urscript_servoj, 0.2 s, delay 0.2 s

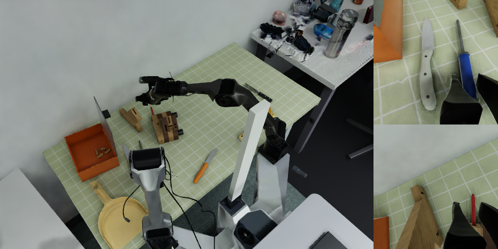R joints 35 134 -115 -25 47 73, 514 -19 93, 56 3 -83, -35 -90 -26, 30. L joints -33 101 -16 -13 -40 2, 285 161 19, 68 -25 -69, -35 -94 0, 32. Camera -321 443 1147, 47 -39 -79, -64 -77 0
servoj([0.6127, 2.3392, -2.0044, -0.4285, 0.8258, 1.2719]) # right
rq_move(178) # right
servoj([-0.5821, 1.7702, -0.2721, -0.2300, -0.6899, 0.0382]) # left
rq_move(174) # left

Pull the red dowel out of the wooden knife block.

servoj([0.6254, 2.3749, -1.9742, -0.4563, 0.9014, 1.2968]) # right
rq_move(179) # right
rq_move(175) # left
